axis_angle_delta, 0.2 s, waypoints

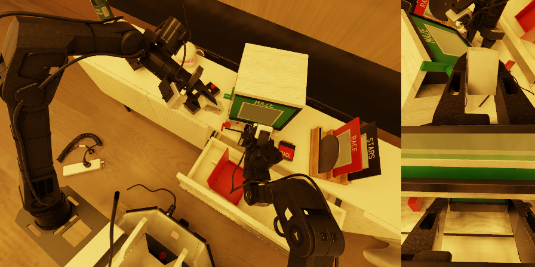R 517 -51 328, 92 30 -25, 31 -95 0, 56. L 412 88 497, 8 -87 -49, -61 35 -71, 22. Camera 183 -33 919, 32 21 -92, 54 -84 0

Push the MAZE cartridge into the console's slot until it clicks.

right position: 0.5 0.2 0.1; rotation: 0.31 0.15 -0.94 0.3; gripper: 1.4
left position: 0.0 0.0 0.0; gripper: 0.0
